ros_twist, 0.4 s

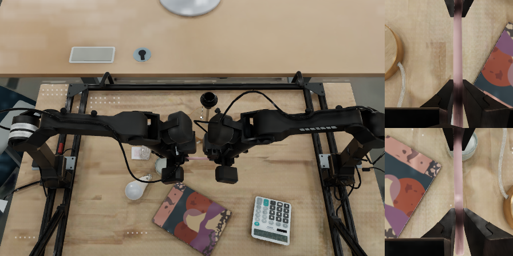R 21 -44 168, 0 47 -88, 100 -1 0, 7. L 22 39 163, 0 -48 -88, -100 1 0, 7. Camera -297 20 1031, 43 0 -90, -1 -100 0

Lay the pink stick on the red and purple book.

right_twist: {linear: {x: 0.000, y: 0.000, z: 0.000}, angular: {x: 0.00, y: 0.00, z: 0.00}}
right_gripper: {position: 0.020}
left_twist: {linear: {x: 0.001, y: 0.002, z: -0.001}, angular: {x: 0.01, y: 0.01, z: 0.00}}
left_gripper: {position: 0.000}
